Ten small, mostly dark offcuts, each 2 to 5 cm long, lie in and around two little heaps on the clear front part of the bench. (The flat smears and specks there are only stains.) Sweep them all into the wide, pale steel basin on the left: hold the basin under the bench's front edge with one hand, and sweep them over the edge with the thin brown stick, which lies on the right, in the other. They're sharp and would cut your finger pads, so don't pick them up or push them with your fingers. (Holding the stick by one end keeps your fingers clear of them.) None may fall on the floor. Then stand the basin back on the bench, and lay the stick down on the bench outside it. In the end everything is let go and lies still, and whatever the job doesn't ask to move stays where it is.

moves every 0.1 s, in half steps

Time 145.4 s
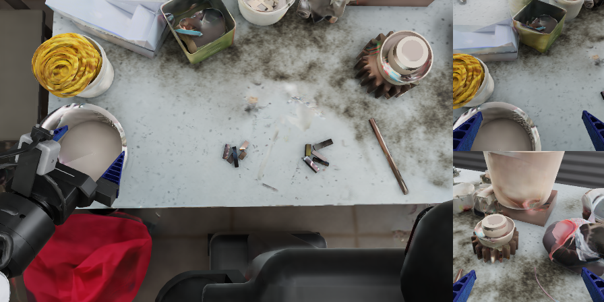C582 R653649279465527590593497538104e648602161 L450651280534559573591500458103e445609167

R489514493497500499500 L486510499492496498500
R477528488 L472520500485494497500
R460550479492500498487 L451534499473488497489
R449562472489500497487 L436544498462484494490
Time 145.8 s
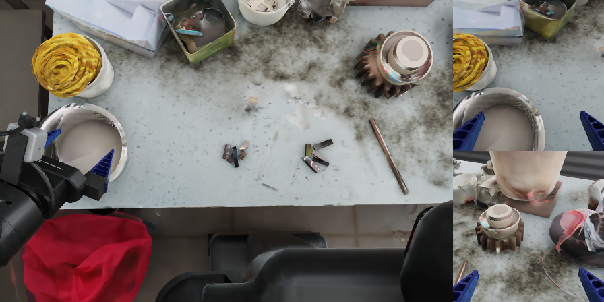C582 R649655276465530589593497537098e646602159 L445654280532566568592494463099e442605171

R439570466489498497483 L428548496459484494486
R438576465489498497490 L424548496459482494491
R436576466488500500485 L424550496457482493487
R436576466488500500490 L424550496457482493491
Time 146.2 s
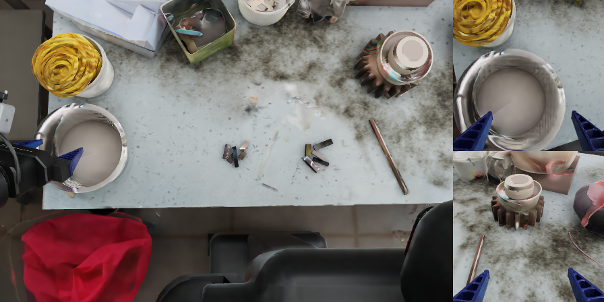C582 R635672268465539585592497539075e642603157 L428666279529584546595478480080e432595190

R435576464487500498485 L422550497459480494487
R436574466487500498490 L421550495459480494491
R434574467488498500485 L423550494458480495488
R434574467490498499489 L421550495458482495492
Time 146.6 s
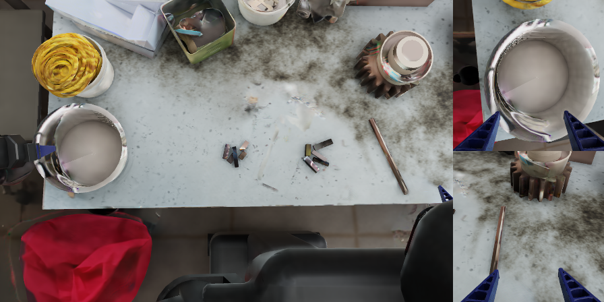C582 R622688261466548581592499539057e641606156 L414676280530593523595469500065e428592215

R438568469490500499486 L423546494460482495489
R444562472490500499491 L421544491461482500492
R459544482493500500492 L435534487469486502493
R472530488 L447526485477490504500e522632585
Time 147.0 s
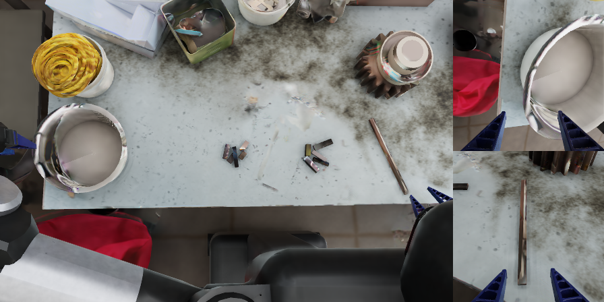C582 R613700256467553578592500539043e640610156 L403683280533594504593467516054e433601246

R487514494 L467514487489494504500
R497504499 L482506492
L492500498
Le499492498
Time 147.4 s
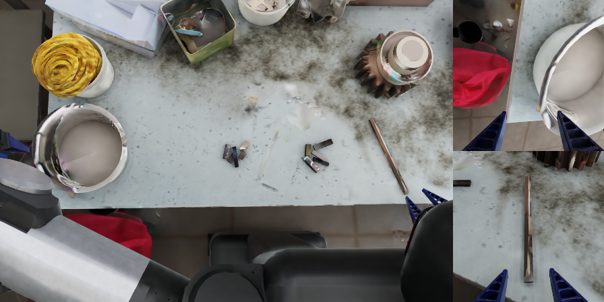C582 R611701255466553578592500539042e640612155 L400684278531595501593470519053e434611249

Le499488498
Le499486498
Le499488498
R497512506499500498495 L516512495500500500495
R494524513499500498495 L529524490500500500495
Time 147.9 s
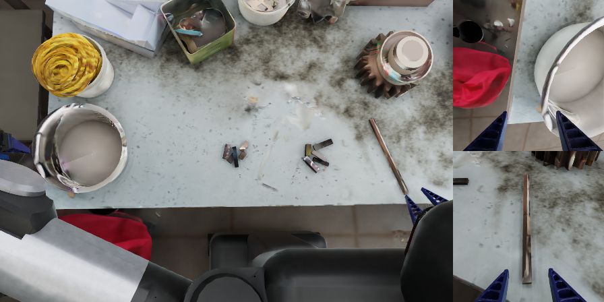C582 R612702256467553578592500539040e641613156 L400686278530595501593470519051e433609249

R490528515500500500490 L538540494502500499488e488432463
R490530515501500502493 L541554504502502496490e493486481
R492526514499500503492 L531550505501502497488
R494524513500500500495 L514542496499500498492
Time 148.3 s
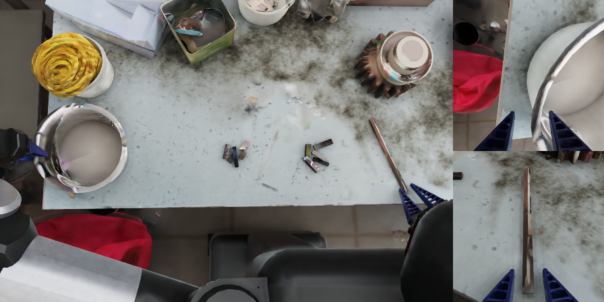C582 R610708259467553578592500539028e644620159 L406696277531595502593469519035e432601244

R495514507500500500471 L508524498499500498464
R498504501500500500473 L501508497498500501467
R500500500500500500487 L496500500501500502482
R500500500500500500491
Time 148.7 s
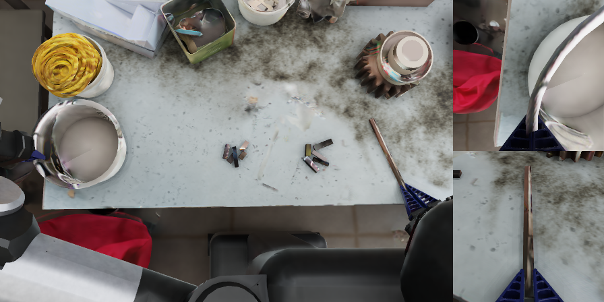C582 R609709260467553578592500539010e644622159 L407698277531595502593470519002e432602245

R499500498498500501491
R499500498498500501491
hold
R500486500 L501484502
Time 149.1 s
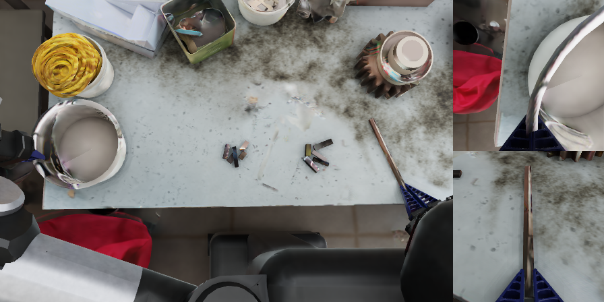C582 R609709260467553578592500539010e645621160 L407697277531595502593470519002e432601244

R500470500 L501470502
R500466500 L501466502
R500470500 L503472501
R500484500 L501484502
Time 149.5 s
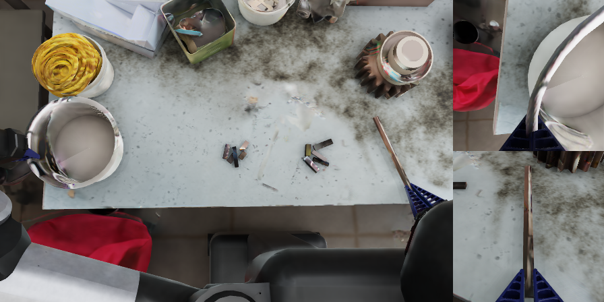C582 R609703260467553578592500539010e646616160 L407692277531595502593470519002e431598242

R500496500 L501494502
hold
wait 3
R494498501500496500491 L513500483
R489496504500492500491 L529500467
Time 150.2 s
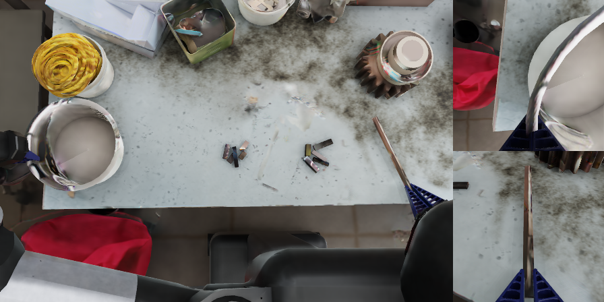C582 R609703260465554577591500541010e647615161 L408691274529596502594471520002e430595237

R478494510500488500491 L556500444499502498499
R471492514502484499491 L574500433502504499499
R463490517503480501491 L585500427503506498499
R460490519501478502491 L590498429503506498499
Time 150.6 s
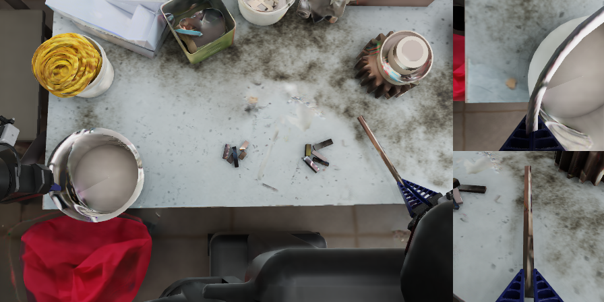C582 R603701263457553573586500552010e656616169 L421692258528596501594472519002e428590213

R456490519500474500491 L587498423502506499499
R452488521500472500491 L583498419
R449490523501474502491 L581498416
R447490524501474502491 L581500416500504500499
